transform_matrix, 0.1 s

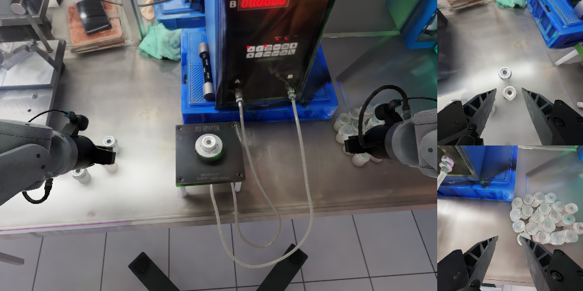R 435 -324 103, 49 4 -87, 8 -100 0, 38. L 451 256 79, 48 -12 -87, -25 -97 0, 46. Camera 102 7 715, 49 -3 -87, -5 -100 0
right matrix: 0.869 0.078 0.488 0.435 0.069 -0.997 0.036 -0.324 0.490 0.002 -0.872 0.103; gripper: 0.038
left matrix: 0.844 -0.245 0.476 0.451 -0.212 -0.969 -0.124 0.256 0.492 0.004 -0.871 0.079; gripper: 0.046

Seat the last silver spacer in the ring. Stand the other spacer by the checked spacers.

right matrix: 0.871 0.065 0.487 0.435 0.059 -0.998 0.029 -0.344 0.488 0.004 -0.873 0.093
left matrix: 0.844 -0.245 0.476 0.451 -0.211 -0.969 -0.125 0.257 0.492 0.005 -0.870 0.079
